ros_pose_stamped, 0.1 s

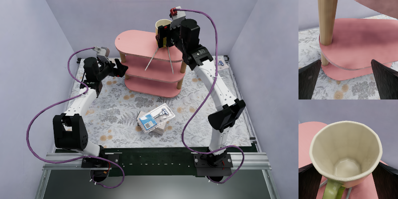R 499 -43 429, 88 46 -10, 47 -88 0, 79. L 460 198 255, 84 -52 -17, -47 -84 26, 91. Camera -172 16 949, 51 2 -86, 0 -100 -2
right_pose: {position: {x: 0.4989, y: -0.0427, z: 0.4286}, orientation: {x: -0.721, y: -0.178, z: -0.650, w: 0.162}}
right_gripper: {position: 0.0791}
left_pose: {position: {x: 0.4600, y: 0.1976, z: 0.2552}, orientation: {x: 0.757, y: -0.110, z: 0.592, w: 0.256}}
left_gripper: {position: 0.0912}

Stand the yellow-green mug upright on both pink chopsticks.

right_pose: {position: {x: 0.4959, y: -0.0439, z: 0.4276}, orientation: {x: -0.722, y: -0.177, z: -0.649, w: 0.163}}
right_gripper: {position: 0.0381}
left_pose: {position: {x: 0.4600, y: 0.1976, z: 0.2553}, orientation: {x: 0.756, y: -0.110, z: 0.592, w: 0.256}}
